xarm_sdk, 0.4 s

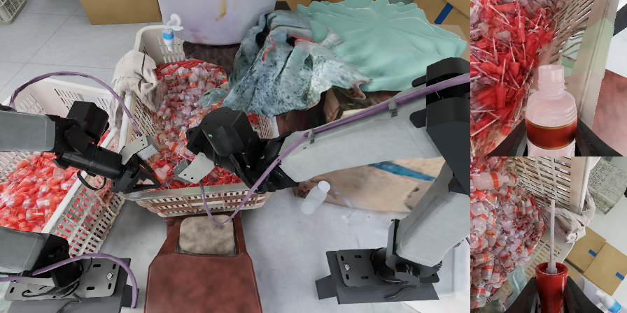R 278 81 482, 70 58 -42, -4 62 78, 18. L 206 181 401, 2 -70 -71, -87 -37 34, 29. Camera -77 13 912, 56 -5 -82, -4 -100 3
right.set_servo_cartesian([277.9, 81.1, 481.9, 118.3, 27.4, 143.6])
right.set_gripper_position(166)
left.set_servo_cartesian([205.7, 181.1, 401.4, 154.3, -38.1, -50.6])
left.set_gripper_position(276)

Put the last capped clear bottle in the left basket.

right.set_gripper_position(0)
left.set_servo_cartesian([209.3, 176.1, 410.4, 153.9, -40.5, -50.6])
left.set_gripper_position(0)
